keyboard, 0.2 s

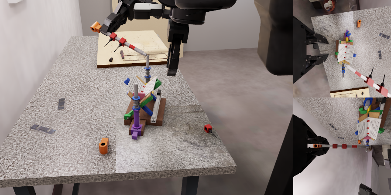R -148 207 878, -57 48 -67, -3 -82 -57, 10. L 80 296 726, -7 97 22, 4 -21 98, 41. Camera 499, 0 48 88, 100 0 0

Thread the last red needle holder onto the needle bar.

R> x10 L> d18 f18 s11 k2 q3 l3 z6
